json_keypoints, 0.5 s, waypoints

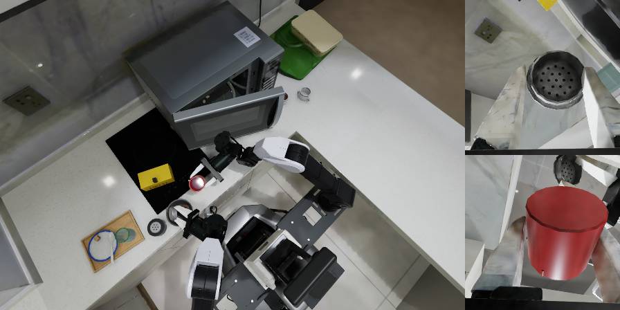R 389 40 114, -1 99 -17, -97 -5 -25, 56. L 358 173 81, 93 31 -18, -34 63 -70, 47. Camera 164 69 926, 26 -23 -94, -66 -75 0
{"right": {"points": [389.8, -78.5, 134.0, 425.8, 41.7, 123.2, 352.0, 37.9, 104.0]}, "left": {"points": [245.6, 135.6, 102.1, 346.0, 194.0, 57.0, 369.2, 151.6, 104.1]}}

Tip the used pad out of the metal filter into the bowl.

{"right": {"points": [390.1, -80.2, 133.7, 407.4, 38.8, 117.8, 372.6, 37.2, 108.7]}, "left": {"points": [242.3, 133.5, 108.1, 350.9, 174.2, 75.3, 358.6, 161.7, 93.3]}}
